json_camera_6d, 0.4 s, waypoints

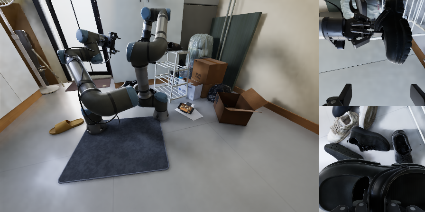R -147 -509 1105, -21 86 47, 98 16 14, 22. L -325 -498 955, 44 -26 86, -23 89 39, 88. Camera 700, 0 -84 -54
{"right": {"position": [-0.147, -0.509, 1.105], "rotation": [-0.040, -0.490, 0.871, 0.977, 0.164, 0.137], "gripper": 0.022}, "left": {"position": [-0.325, -0.498, 0.955], "rotation": [0.868, 0.368, -0.332, -0.230, 0.892, 0.388], "gripper": 0.088}}

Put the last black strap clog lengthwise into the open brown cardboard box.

{"right": {"position": [0.018, -0.468, 1.097], "rotation": [0.441, -0.256, 0.860, 0.896, 0.176, -0.407], "gripper": 0.000}, "left": {"position": [-0.325, -0.497, 0.955], "rotation": [0.869, 0.369, -0.331, -0.231, 0.893, 0.387], "gripper": 0.087}}
